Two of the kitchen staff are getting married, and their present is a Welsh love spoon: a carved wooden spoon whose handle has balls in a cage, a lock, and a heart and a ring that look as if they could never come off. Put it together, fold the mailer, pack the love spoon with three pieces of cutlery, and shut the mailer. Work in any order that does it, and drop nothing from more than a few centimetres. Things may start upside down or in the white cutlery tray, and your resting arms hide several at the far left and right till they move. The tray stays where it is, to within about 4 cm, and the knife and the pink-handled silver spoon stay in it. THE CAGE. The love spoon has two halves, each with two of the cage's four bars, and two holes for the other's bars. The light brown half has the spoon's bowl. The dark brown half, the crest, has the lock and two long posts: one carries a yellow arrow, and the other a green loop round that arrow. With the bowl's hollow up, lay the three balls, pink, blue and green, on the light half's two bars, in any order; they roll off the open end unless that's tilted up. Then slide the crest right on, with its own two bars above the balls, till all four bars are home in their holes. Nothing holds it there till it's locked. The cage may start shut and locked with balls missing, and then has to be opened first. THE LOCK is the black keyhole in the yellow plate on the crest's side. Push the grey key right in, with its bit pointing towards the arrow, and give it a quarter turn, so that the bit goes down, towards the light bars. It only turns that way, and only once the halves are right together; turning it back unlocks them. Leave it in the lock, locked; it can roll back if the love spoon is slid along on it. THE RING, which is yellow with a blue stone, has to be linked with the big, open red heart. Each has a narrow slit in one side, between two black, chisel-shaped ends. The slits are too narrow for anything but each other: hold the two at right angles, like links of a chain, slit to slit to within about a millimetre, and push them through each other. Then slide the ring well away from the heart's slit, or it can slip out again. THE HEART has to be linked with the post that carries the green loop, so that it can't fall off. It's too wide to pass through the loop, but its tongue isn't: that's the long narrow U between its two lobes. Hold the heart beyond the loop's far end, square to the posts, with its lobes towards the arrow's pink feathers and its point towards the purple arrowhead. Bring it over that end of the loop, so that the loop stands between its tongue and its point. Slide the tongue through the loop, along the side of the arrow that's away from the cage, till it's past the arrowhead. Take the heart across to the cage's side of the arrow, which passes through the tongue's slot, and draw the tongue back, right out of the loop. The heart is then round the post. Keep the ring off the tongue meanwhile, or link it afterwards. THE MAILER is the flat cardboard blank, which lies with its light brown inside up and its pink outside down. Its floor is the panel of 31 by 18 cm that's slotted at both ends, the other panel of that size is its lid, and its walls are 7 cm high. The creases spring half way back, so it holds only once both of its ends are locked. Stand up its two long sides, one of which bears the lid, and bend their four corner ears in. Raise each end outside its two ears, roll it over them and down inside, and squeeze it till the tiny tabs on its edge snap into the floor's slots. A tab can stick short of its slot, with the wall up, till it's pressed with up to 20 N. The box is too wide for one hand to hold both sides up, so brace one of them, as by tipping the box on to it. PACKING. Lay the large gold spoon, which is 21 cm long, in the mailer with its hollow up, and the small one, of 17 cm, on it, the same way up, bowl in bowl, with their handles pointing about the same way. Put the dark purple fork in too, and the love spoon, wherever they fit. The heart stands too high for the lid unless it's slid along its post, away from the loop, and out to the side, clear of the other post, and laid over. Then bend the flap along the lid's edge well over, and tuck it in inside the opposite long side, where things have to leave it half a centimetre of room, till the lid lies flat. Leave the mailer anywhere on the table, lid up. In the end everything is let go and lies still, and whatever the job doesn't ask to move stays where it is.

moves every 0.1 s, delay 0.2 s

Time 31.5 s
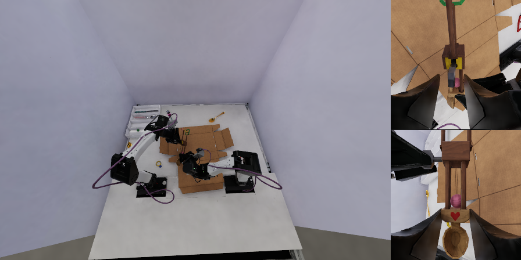C557 R478710335461527588561579502040 L474702354559577523581446476037

L503495507503499498500
L503495507503499498500
L503495507503499498500
L503495507503499498500
L503495507503499498500
L503495506503499498500
L503495506503499498500
L503496504
L502496503
L502497503
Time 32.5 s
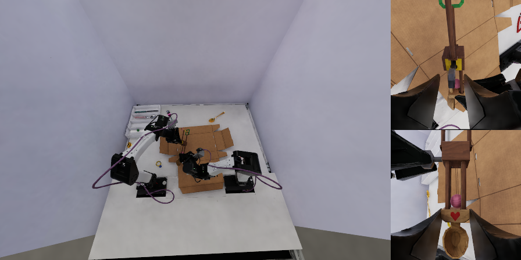C557 R478710335461527588560580502040 L474701355559577524580446475037

L502497502
L502497502
L501497502
L501497502
L501497502
L502497502
L501497502
L501497502
L501497502
L502497501
L502497501
L501497501
L501497502
L501497501
L501497501
L501497501
L492486498
L483475494
L479468491
L477466492498495502508
L479470493495491504508
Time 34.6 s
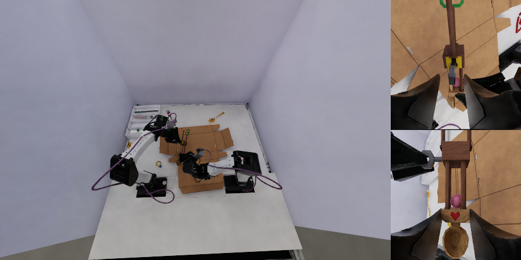C557 R478710335461528588560580502040 L472699354559576526580446476037

R511499499503496494490 L484483494491485507516
R522499498506492488490 L486493497489480509511
R529498497509488483490 L487498500488476510518
R526495497510486482490 L489499502488474511511
R520495500510485481490 L490498504489473511518
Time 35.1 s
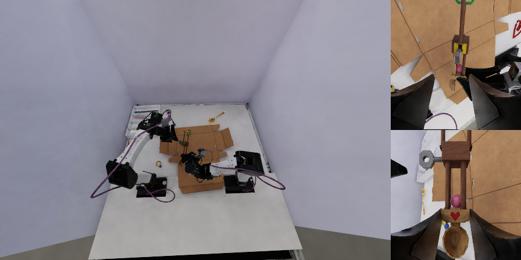C557 R484711335460528587566575506040 L466692353552580528585448489055

R517497501510484479490 L491500505488472512511
R513500503509483478490 L490502506487471512515
R511501504509482478490 L489504506487471513508
R508504506508481477490 L488504506487471513507
R507507506507480476490 L488503505488471513500
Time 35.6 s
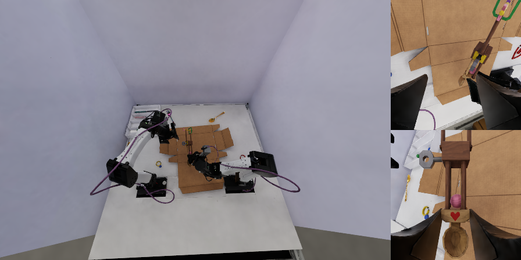C557 R493709335452529583578558525040 L464693354535589530589458519078

R503509506506479476490 L488503505488471513500
R501510506505478476490 L487503503488471513500
R497510506505476477490 L487503503488471514500
R494508506505476478490 L486503502488471514500
R487502506505475480490 L487503502488471514500
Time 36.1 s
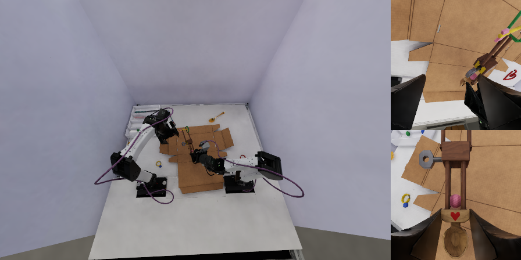C557 R498711339445536576583535543040 L462694356517595525582473550082

R481496505505475482490 L486503500488471514500
R474494502506474483490 L486513500490475513500
R473498500505476483490 L486520500491480512500
R477502498504480486490 L487520499494486510500
R477502496503484489490 L488516498495491508500
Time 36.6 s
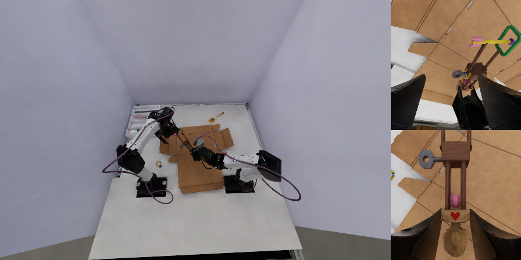C557 R496713341438547563576513564040 L461696358501599515566488574082

R477499496503488493490 L490512497496494507500
R475497496503490495490 L491508498497496506500
R475495496503491497490 L492507498497497506500
R475495494503492498490 L492507498497497506500
R476495494503492499490 L492507498497497506500
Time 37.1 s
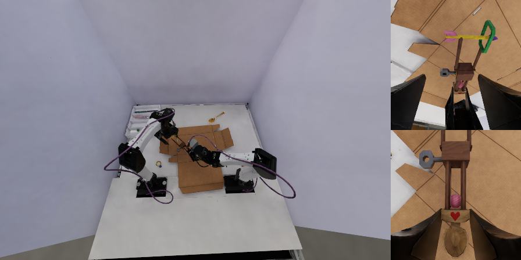C557 R492715340437554556567501574040 L460699358497599513561492579082

R477495495502493499490 L491507498497497506500
R477494496502493500490 L491507498497498506500
R478494497502494500490 L492507498497498506500
R480494497502495501490 L492507498497498506500
R483495498501496501490 L492507498497498506500
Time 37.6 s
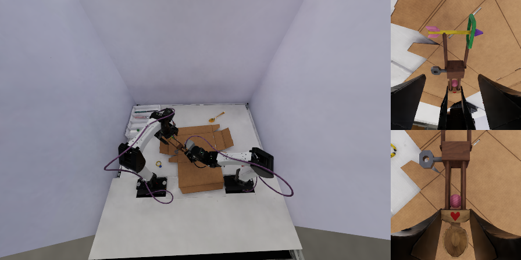C557 R489715338436556553562497578040 L460699358497599513560492579082

R485495499501496502490 L491507498497498506500
R485494500501497502490 L491507498497498506500
R484494500501497502490 L492507498497498505500
R485494500501497502490 L493505497497498505500
R484494500501497503490 L494505497497498504500
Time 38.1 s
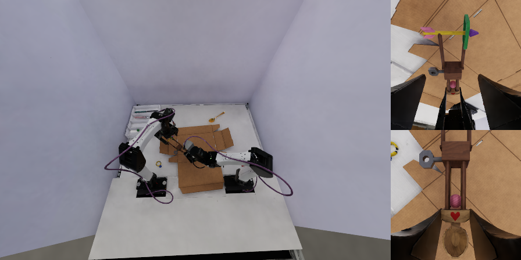C557 R488715338436556552561496579040 L459700358496599512560493579082

R485494500501497503490 L494505497497498504500
R485494500501497503490 L494504497498499504500
R485494500501497503490 L494504496498499504500
R485494500501497503490 L494504496498499504500
R485494500501497503490 L494504497498499504500
R486494500501497503490 L494504497498499504500
R488493500501498503490 L494503497498499504500
R491494500501498503490 L494503497498499504500
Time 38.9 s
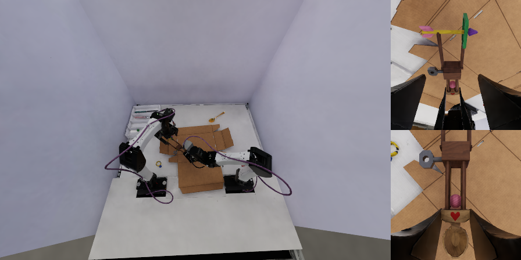C557 R487715338436557552560496580040 L459700358495599512560493580082

R494494500 L494504497498499504500
R495496500 L494503497498499504500
R495496501 L494503497498499504500
R495496501 L494503497498499504500
R495496501 L494503497498499504500
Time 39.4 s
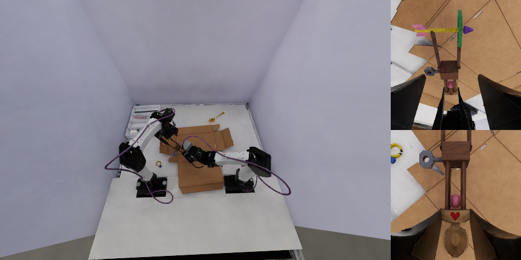C557 R485714337435556551559496581040 L459700358495599512560493580082

R495496501 L494503497498499504500
R495496501 L495503497498499503500
R496496501 L496503497498499502500
R497496501 L498502497
R498498500 L498502497
L498502497
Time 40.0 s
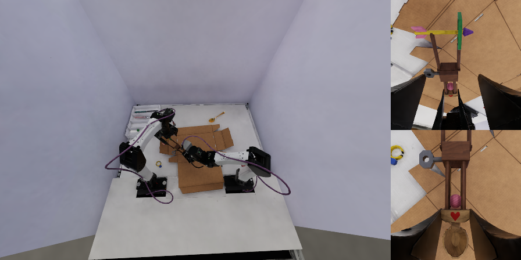C557 R484714338434555551559496581040 L458700359493599512560494580082

L498502497
L498502497
L498502497
R497495502501501502490 L496501500500500503500
R494491504502501505490 L494500504503501505500
R492487505503501507490 L491499505504501507500
R491486506504502507490 L491499506504501507500
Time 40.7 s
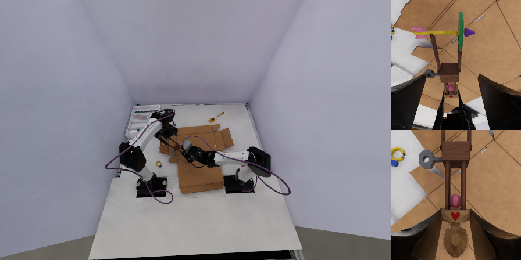C557 R484713338433554551559497581040 L458701358492599512560495580082

R493487506503502506490 L492499505504502507500
R496491505503502504490 L495499504503502505500
R497491506503502504490 L496499504503502504500
R497491506503503504490 L496498504503502504500
R497491507503503505490 L495498504503502505500
